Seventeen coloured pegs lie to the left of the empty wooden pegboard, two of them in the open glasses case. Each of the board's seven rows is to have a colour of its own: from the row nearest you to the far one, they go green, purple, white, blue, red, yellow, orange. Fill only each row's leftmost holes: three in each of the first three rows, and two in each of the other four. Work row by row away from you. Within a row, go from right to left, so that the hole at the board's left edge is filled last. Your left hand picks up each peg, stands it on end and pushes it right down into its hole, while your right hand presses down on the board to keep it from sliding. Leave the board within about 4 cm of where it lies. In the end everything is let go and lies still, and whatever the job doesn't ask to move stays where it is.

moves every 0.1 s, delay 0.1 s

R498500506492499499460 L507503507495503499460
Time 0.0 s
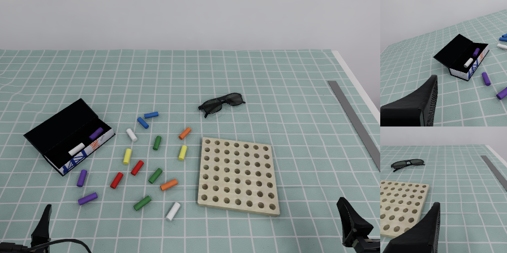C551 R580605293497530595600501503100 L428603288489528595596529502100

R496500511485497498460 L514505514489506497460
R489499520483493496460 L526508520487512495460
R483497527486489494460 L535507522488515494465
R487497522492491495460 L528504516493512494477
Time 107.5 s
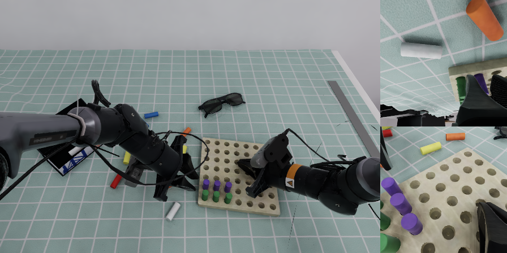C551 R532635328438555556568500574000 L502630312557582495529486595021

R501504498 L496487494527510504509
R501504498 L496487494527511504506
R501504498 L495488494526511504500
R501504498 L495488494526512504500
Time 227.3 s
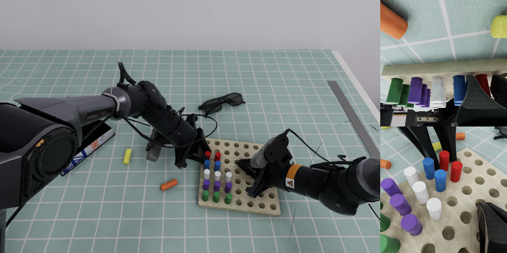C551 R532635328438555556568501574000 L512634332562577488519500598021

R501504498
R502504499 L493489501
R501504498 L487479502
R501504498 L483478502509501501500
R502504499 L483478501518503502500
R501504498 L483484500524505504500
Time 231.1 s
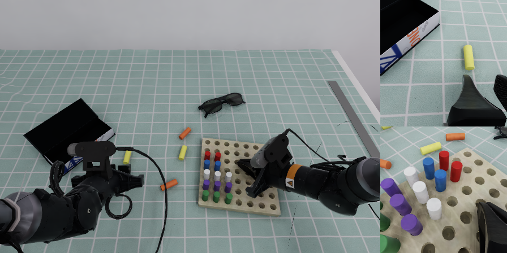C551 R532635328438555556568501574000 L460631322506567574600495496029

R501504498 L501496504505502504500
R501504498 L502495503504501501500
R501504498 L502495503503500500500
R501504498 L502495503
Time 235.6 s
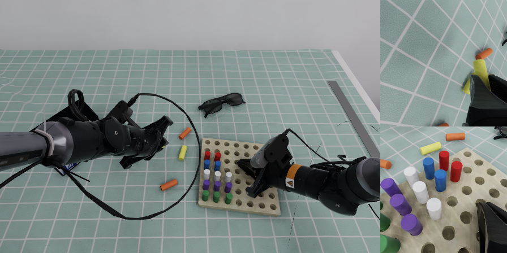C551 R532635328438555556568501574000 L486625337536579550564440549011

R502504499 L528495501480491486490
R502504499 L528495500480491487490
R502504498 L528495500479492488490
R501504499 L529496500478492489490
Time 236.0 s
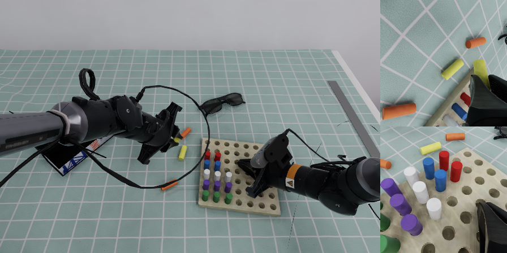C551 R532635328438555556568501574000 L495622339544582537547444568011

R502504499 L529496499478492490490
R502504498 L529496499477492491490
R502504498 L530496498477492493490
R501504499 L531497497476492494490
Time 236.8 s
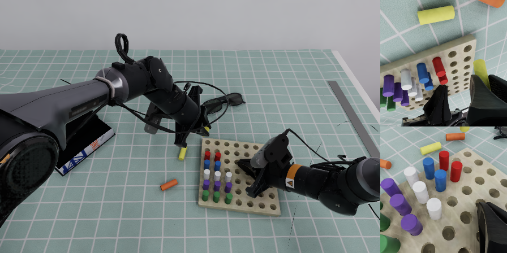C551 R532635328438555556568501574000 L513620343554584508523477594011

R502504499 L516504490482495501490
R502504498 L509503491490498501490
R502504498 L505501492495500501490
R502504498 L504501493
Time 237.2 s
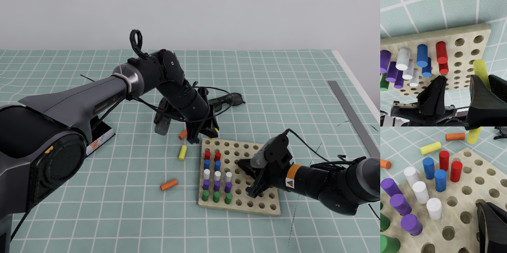C551 R532635328438555556568501574000 L516621342553585498518491598011

R501504499 L505501493
R501504499 L506505492
R502504498 L507508491
R502504498 L508510491
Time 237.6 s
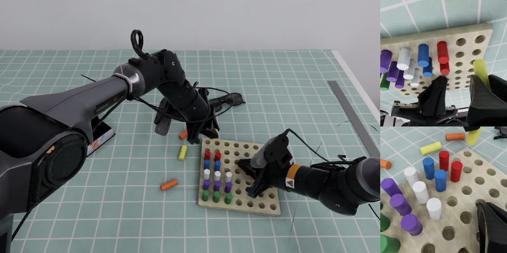C551 R532635328438555556568501574000 L516622341553585498518491598011

R502504499 L507508492
R501504499 L507508493
R502504498 L507508492
R502504498 L507510492
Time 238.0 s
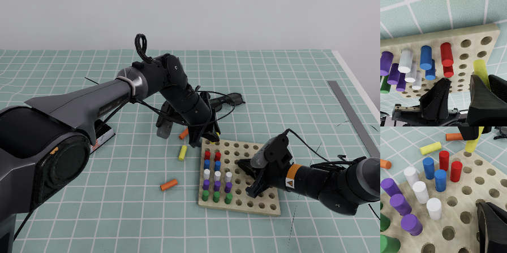C551 R532635328438555556568501574000 L517624340552585497518492598011

R502504499 L507510492
R501504499 L507507493
R501504498 L506504493
R502504499 L506502493
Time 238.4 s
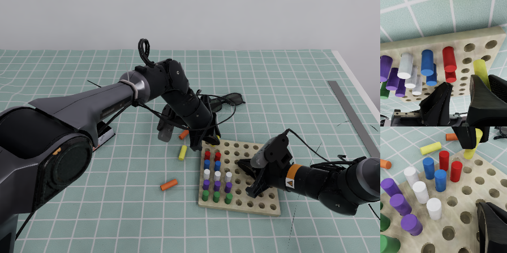C551 R532635328438555556568501574000 L517626340552586497518492598011

R502504499 L506501494
R501504498 L506501494
R502504498 L506501494
R502504498 L505501495
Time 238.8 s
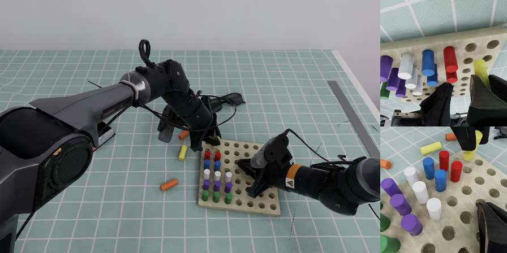C551 R532635328438555556568501574000 L518626339552585497519493598011

R501504499 L503500497
R502504499
R502504498
R501504498
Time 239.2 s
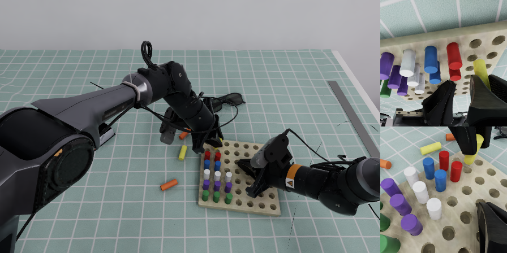C551 R532635328438555556568501574000 L519627338552585496519493598011

R501504498 L499502498
R502504498 L499503497499501500490
R501504498 L500504497
R501504498 L501503499
R502504499 L500505499499501501490
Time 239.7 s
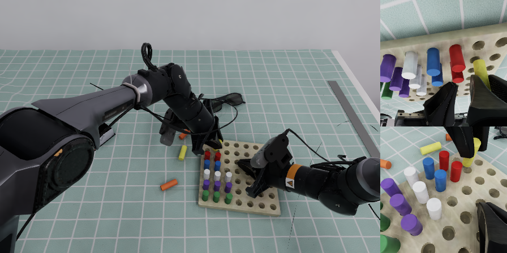C551 R532635328438555556568501574000 L519627338552585495520493598011

R502504498 L500506498
R502504498 L500506499
R501504499 L501505500
R501504499 L501505500499500501490
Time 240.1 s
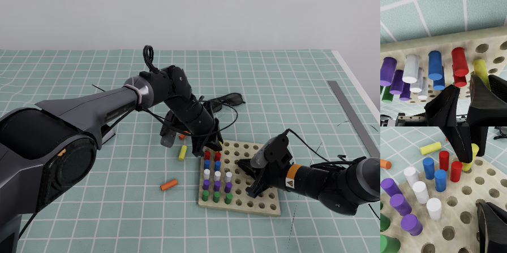C551 R532635328438555556568501574000 L519629337552585494520495598011

R502504498 L500504499
R502504498 L501504498
R501504498 L501505498499501501490
R501504499 L500506497
R502504498 L499507497497500501490
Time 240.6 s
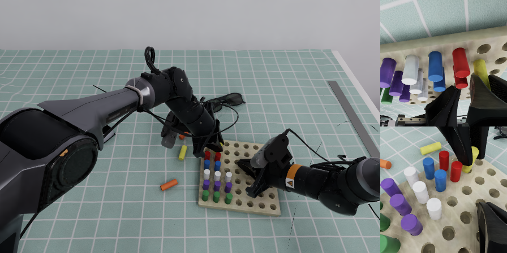C551 R532635328438555556568501574000 L519630337552585494520494598011

R502504498 L498509497497500501490
R501504499 L498509497497500500490
R501504499 L497507498496500494490
R502504498 L496506500496499490490
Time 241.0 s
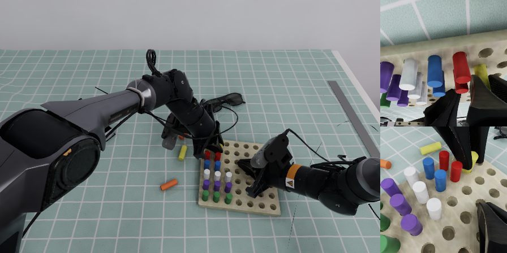C551 R532635328438555556568501574000 L520631337553584494520495598011

R502504498 L496505501493499488490
R501504498 L497504502492499489490
R501504499 L497503502493500494490
R502504499 L497502500496500497490
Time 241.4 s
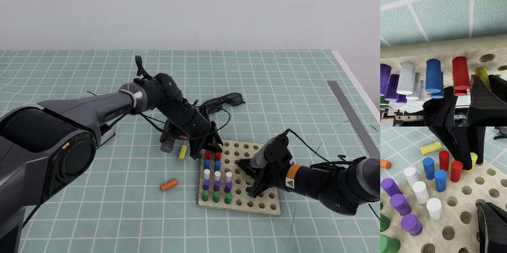C551 R532635328438555556568501574000 L519632338564576490518498598011

R502504498 L497502500
R502504498 L497503500
R501504499 L497503500
R501504499 L497503500
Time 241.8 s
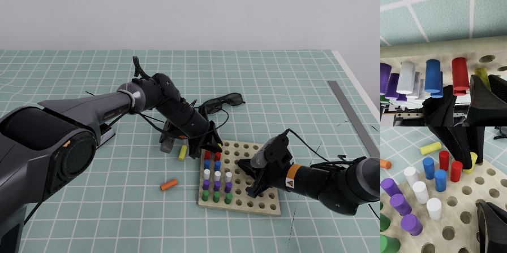C551 R532635328438555556568501574000 L519632338564576489518499598011

R502504498 L498503500
R502504498 L498502500
R502504499 L498502499
R501504499 L499502499
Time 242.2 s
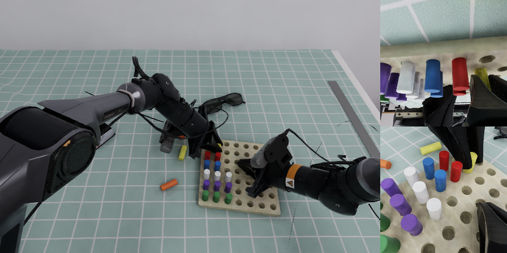C551 R532635328438555556568501574000 L519632338564576489518499598011

R501504499 L499502499499501501514
R502504498 L499502499499501501510
R501504498 L499502499499501501507
R501504498 L500496502
R502504499 L500497502
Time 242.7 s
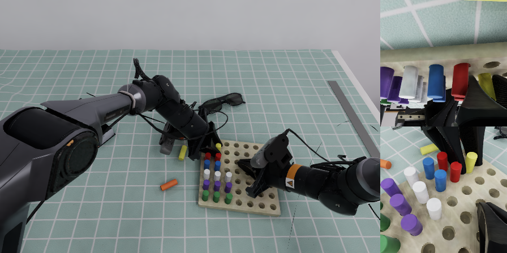C551 R532635328438555556568501574000 L519634337564576486519501598021

R501504498 L500497502
R501504498 L494487503
R502504499 L488477504
R501504498 L486476503509501499500
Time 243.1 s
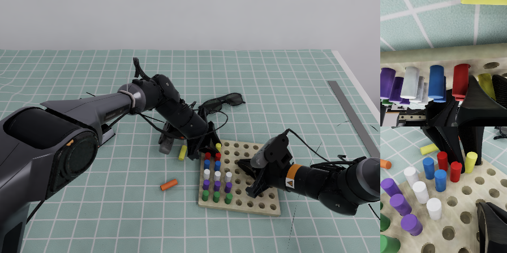C551 R532635328438555556568501574000 L517633337563576486520502598021

R501504498 L487477503518503498500
R502504499 L489485500524506499500
R502504498 L490491500526506499500
R501504498 L492493499526507500509
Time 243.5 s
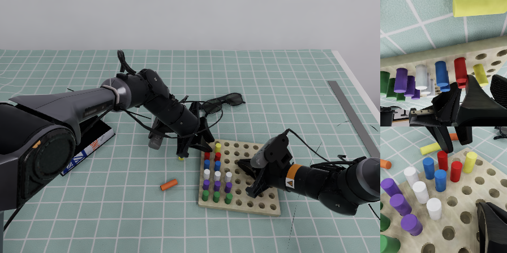C551 R532635328438555556568501574000 L512628337562578497525484595021

R501504499 L493493498526507501509
R502504498 L495493497526508503505
R502504498 L495493496525508504500
R502504498 L495493496525508505500
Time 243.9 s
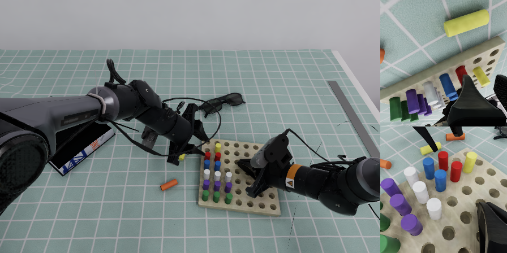C551 R532635328438555556568501574000 L509627335560579512535461585029

R501504499 L494494497525509506500
R501504499 L493495497524509507500
R502504498 L493495497524509508500
R502504498 L493495496523509509500
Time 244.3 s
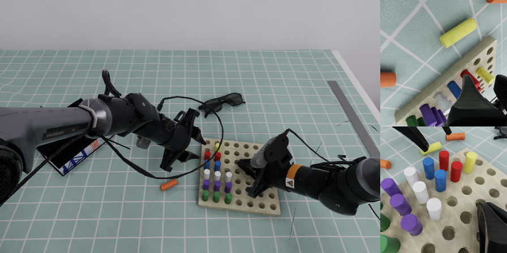C551 R532635328438555556568501574000 L506627333555580525547446570029

R502504499 L493495497523509510500
R501504499 L493495497523510510500
R502504499 L492496497522510511500
R502504498 L492496497522510512500
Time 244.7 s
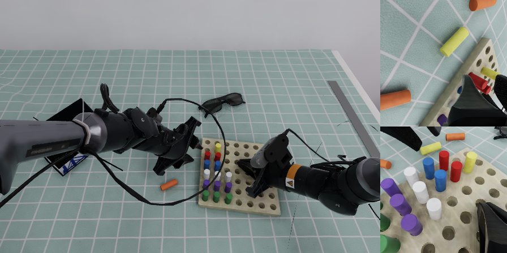C551 R532635328438555556568501574000 L503627331550579536561439550029

R501504498 L492496497521510513500
R502504499 L492496497521510514500
R502504499 L492496497520510514500
R501504498 L492497497520510515500
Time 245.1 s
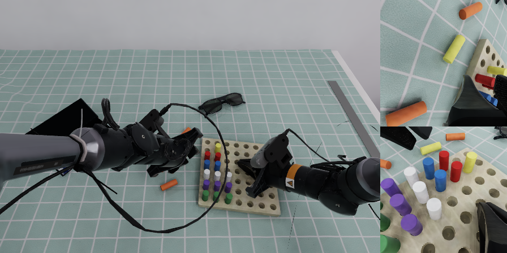C551 R532635328438555556568501574000 L501628330543577546574440531029

R502504498 L491497497520511516500
R502504498 L492497497520511517500
R501504498 L492496498519511517500
R502504499 L492496498518510517500
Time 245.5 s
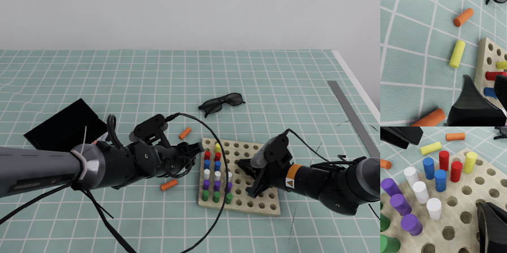C551 R532635328438555556568501574000 L499628328536575555587451509029

R502504499 L491497498517509518500
R501504498 L491498498517509518500
R501504498 L491498498516509519500
R502504498 L491499498516509519500
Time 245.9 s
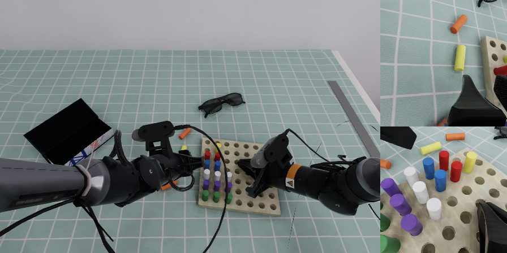C551 R532635328438555556568501574000 L497629327529571564595469492029

R502504498 L492500499515510520500
R501504498 L492503500514509520500
R501504498 L493506501513508521500
R502504499 L494505500510505515500
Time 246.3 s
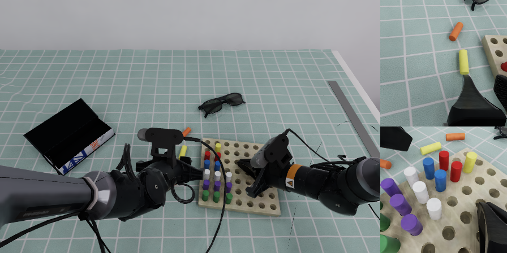C551 R532635328438555556568501574000 L496629327523567571597491477029

R501504498 L495502500506502509500
R501504498 L496500500503500504500
R502504499 L497500500
R501504498 L497500499
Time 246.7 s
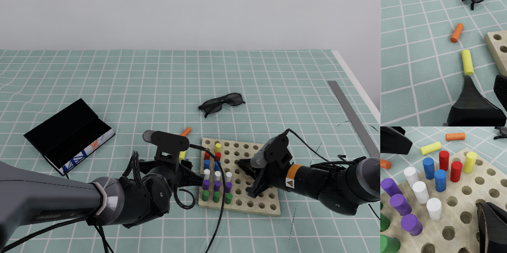C551 R532635328438555556568501574000 L495630327520566572597498474029

R501504498 L497499499
R502504499 L497500499
R502504498
R501504498
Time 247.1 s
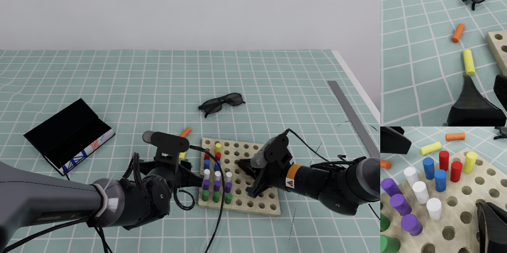C551 R532635328438555556568501574000 L494630327519565573597500475029

R501504499
R502504498
R502504498
R501504499 L503504511499499500500
R501504499 L505509521497498501500
R502504499 L507514527496497501500
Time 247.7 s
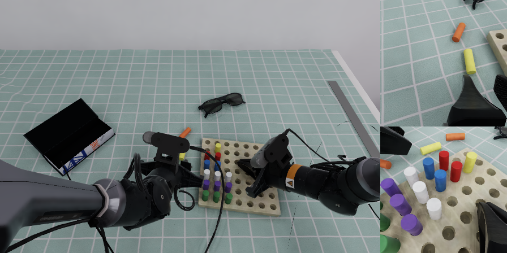C551 R532635328438555556568501574000 L495631329518566573597501475029

R501504498 L506517527496497501500
R502504498 L504517520496499500500
R502504499 L503516514496500500500
R501504498 L502509508
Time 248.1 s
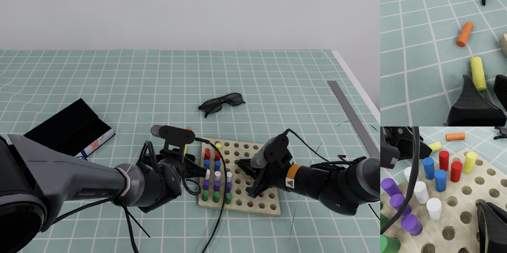C551 R532635328438555556568501574000 L496637335515569571598502478029

R502504498 L503503506
R502504498 L503499504
R501504498 L503499504
R501504499 L502499503500501500470
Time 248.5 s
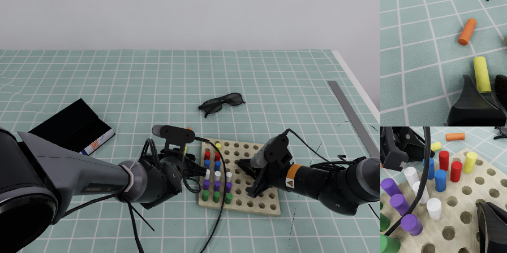C551 R532635328438555556568501574000 L496638336515570570598502478029

R502504499 L502499503500500499470
R501504498 L501499503500500499484
R502504499 L501499502500500499489
R502504498 L501499501500500500489
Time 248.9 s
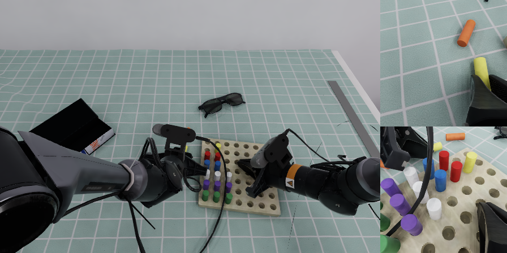C551 R532635328438555556568501574000 L496638337515570570597501478011

R501504499 L501499501500500500489
R501504499 L500493499499499496490
R502504498 L500487496498498493490
R502504498 L500485496495494487490
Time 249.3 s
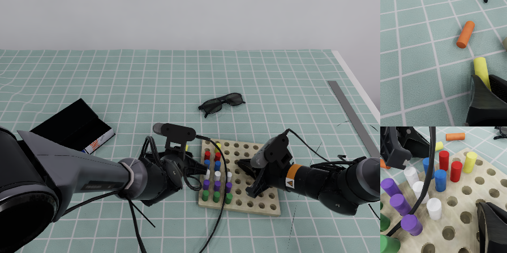C551 R532635328438555556568501574000 L497637337517570569597498478011

R502504499 L501485497492492482490
R501504499 L501489497490490480490
R501504499 L501491497488490479490
R502504498 L503490498488490480490
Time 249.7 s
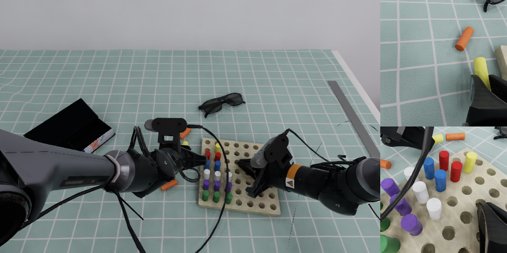C551 R532635328438555556568501574000 L497634336524572565597477489011

R502504498 L504490499488490480490
R501504499 L506488500488489480490
R501504499 L507487501487489480490
R502504499 L507487502487489481490
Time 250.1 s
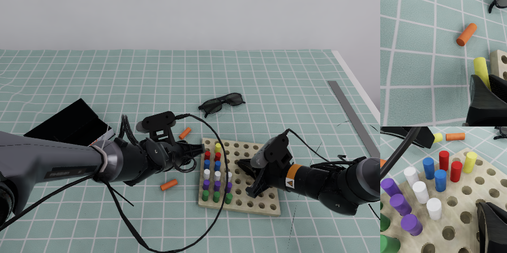C551 R532635328438555556568501574000 L498632336533575557590457505011

R502504498 L506487502486489481490
R502504498 L506487502485488482490
R501504499 L507487501485488482490
R502504499 L508486501484488483490
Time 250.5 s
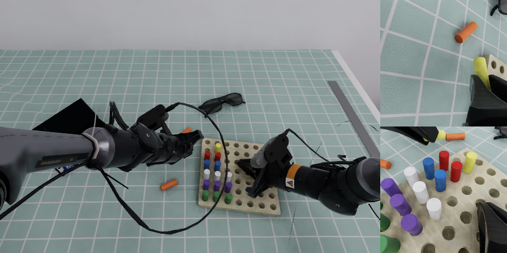C551 R532635328438555556568501574000 L500630337541577550578443524011

R502504498 L507487501483489484490
R501504499 L507488501483489485490
R501504499 L506489501482489486490
R502504498 L507491500481489487490
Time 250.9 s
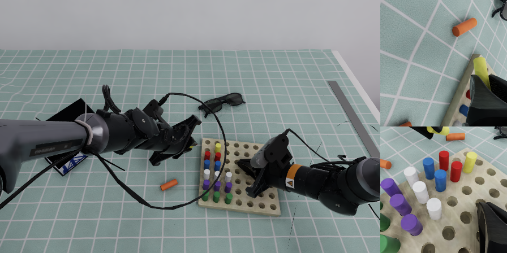C551 R532635328438555556568501574000 L502626338548577541563437544011

R502504498 L506493500480489488490
R502504499 L506495500479489489490
R501504499 L506495500479489490490
R501504499 L506495500479489491490
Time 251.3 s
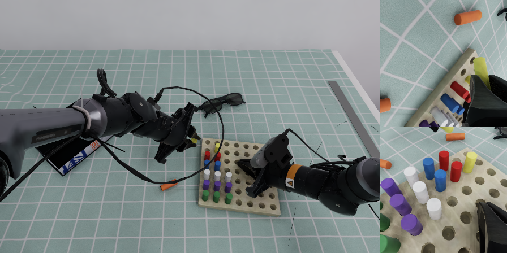C551 R532635328438555556568501574000 L504624339554578531548441565011

R501504498 L506494499478489492490
R502504498 L507495499478489494490
R501504499 L507495499477489495490
R501504498 L507496499477489496490
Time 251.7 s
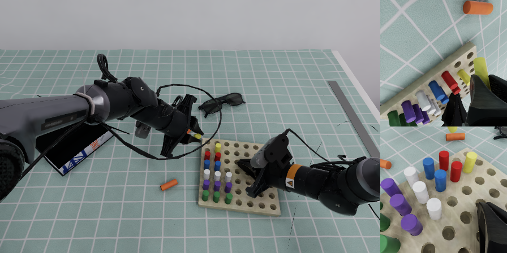C551 R532635328438555556568501574000 L507622340557580520535455582011

R502504498 L506496499476489497490
R501504499 L506497499476489499490
R501504498 L506498498476489501490
R502504498 L505501497476489503490
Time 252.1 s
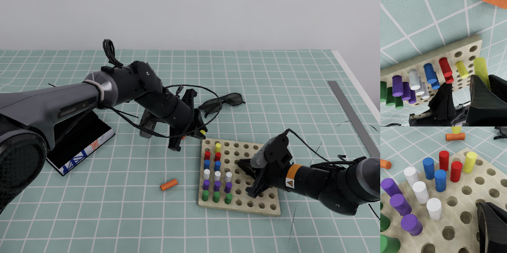C551 R532635328438555556568501574000 L509620341558581506523476594011

R501504498 L505503496476489504490
R501504498 L503503496484492503490
R502504498 L501502496491496502490
R501504498 L501501497496499501490
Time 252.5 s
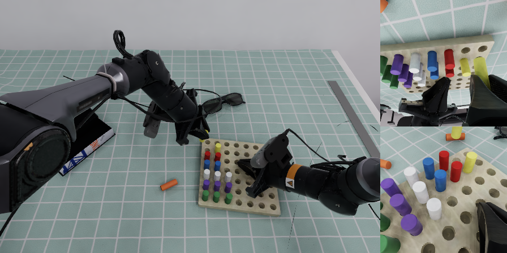C551 R532635328438555556568501574000 L510621340555583496514496599011

R501504498 L502501497
R502504499 L503505497
R501504498 L504507496
R501504498 L505509497
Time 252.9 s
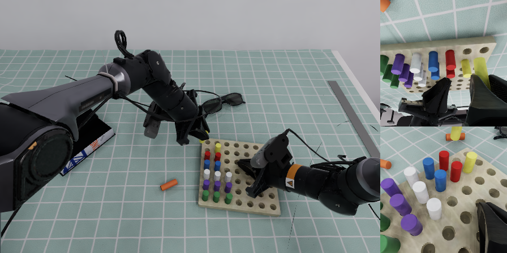C551 R532635328438555556568501574000 L510622340555584495514497599011

R502504498 L505507497
R502504498 L506508495
R501504498 L507508495
R501504499 L508509494
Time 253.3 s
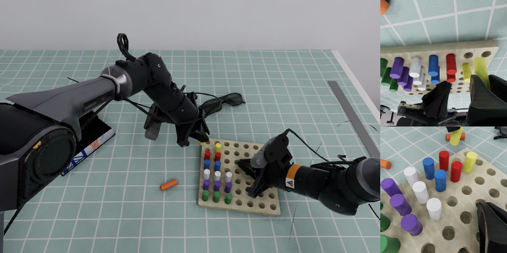C551 R532635328438555556568501574000 L511624340554584495514497599011

R502504499 L508509494
R501504498 L507506494
R501504498 L506504495
R502504499 L505502496
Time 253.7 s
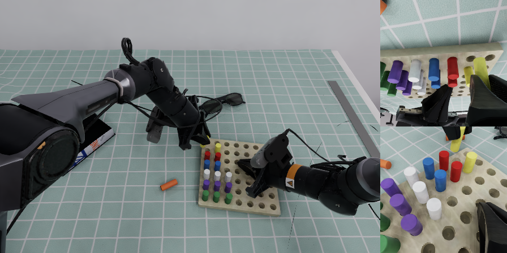C551 R532635328438555556568501574000 L511626340554584495513498599011

R501504498 L505502496
R501504498 L505501495
R502504498 L505501496
R502504498 L505501496
R501504498 L503500498
R501504498
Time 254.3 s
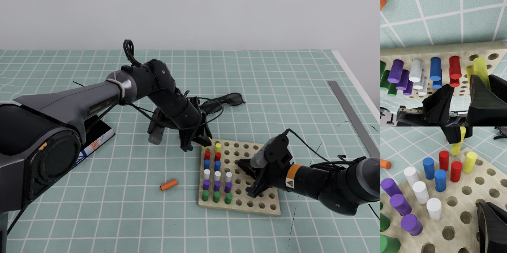C551 R532635328438555556568501574000 L512626339554584494514498599011

R502504499
R502504498
R501504498 L500502499
R501504499 L501504498
R502504498 L502505498
R501504498 L502505499
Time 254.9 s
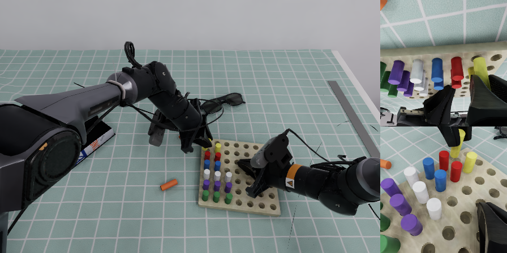C551 R532635328438555556568501574000 L513627338555584494514498599011

R501504498 L502505500499500500490
R501504498 L502506500
R501504498 L501505499
R501504498 L501503499499500501490
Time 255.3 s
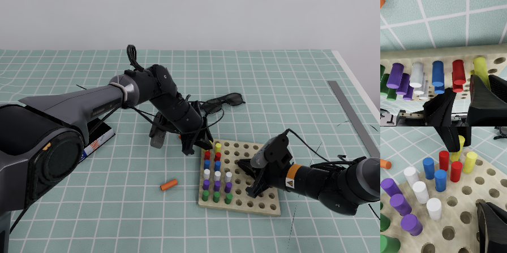C551 R532635328438555556568501574000 L513629338555583494514499599011

R501504498 L501504499
R501504498 L502504499
R501504498 L502506499
R501504498 L501507498499501501490
R501504498 L500509497
R501504498 L499510497498501500490
